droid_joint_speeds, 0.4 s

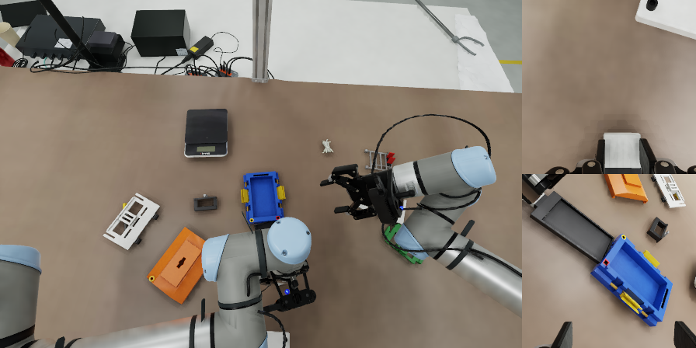R joints 46 -71 84 -13 134 -50, 447 -222 141, 1 71 -71, 65 53 54, 88. L joints -16 -147 -73 -95 -112 -277, 240 -108 25, -24 -7 -97, -30 96 0, 34. Camera 255 -28 725, 40 -1 -92, 4 -100 3

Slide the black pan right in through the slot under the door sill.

[0.00, 0.00, 0.00, 0.00, 0.00, 0.00, 0.00, -0.01, 0.03, -0.04, 0.05, -0.02, 0.15, 1.00]
